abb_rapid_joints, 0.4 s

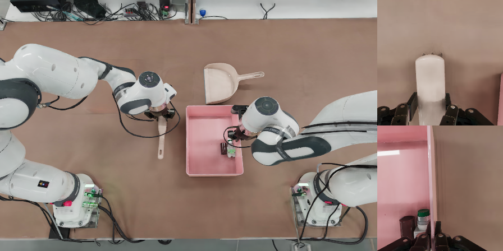R joints 22 -4 36 -160 9 160 51, 208 -197 72, -1 6 -100, 0 -100 -6, 4. L joints -14 18 -33 -138 23 153 -65, 323 155 47, 0 -1 -100, 0 -100 1, 39. Camera -94 21 1044, 36 1 -93, 0 -100 -1
T_ROB_R: MoveAbsJ [22.5,-4.0,35.5,-160.2,8.6,160.4,51.0], vmax, fine, tool0;
T_ROB_R: g_MoveTo 4.1;
T_ROB_L: MoveAbsJ [-14.0,18.3,-33.2,-138.2,23.2,152.9,-64.8], vmax, fine, tool0;
T_ROB_L: g_MoveTo 39.2;

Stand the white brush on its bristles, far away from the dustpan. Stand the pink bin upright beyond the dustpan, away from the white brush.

T_ROB_R: MoveAbsJ [23.7,-7.9,35.2,-160.7,14.3,158.1,46.8], vmax, fine, tool0;
T_ROB_R: g_MoveTo 0.0;
T_ROB_L: MoveAbsJ [-7.1,12.0,-38.2,-140.3,16.0,149.9,-56.8], vmax, fine, tool0;
T_ROB_L: g_MoveTo 0.0;
